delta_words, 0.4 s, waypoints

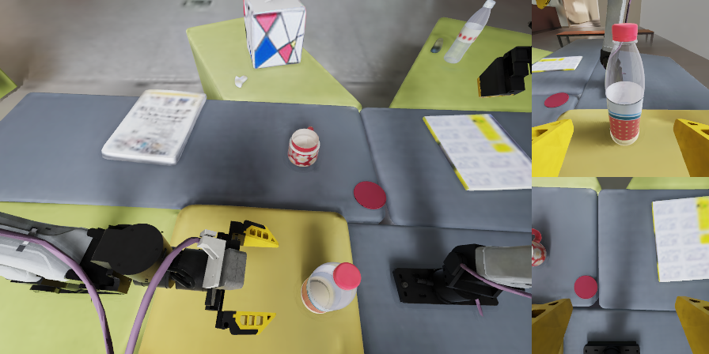R 436 255 344, 1 89 45, 100 0 -2, 94. L 3 374 61, 99 15 -7, -7 0 -100, 94. Camera 573, -1 84 55, 100 1 0

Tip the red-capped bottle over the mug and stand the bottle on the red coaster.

L right 56 down 7 near 8 tipright 2
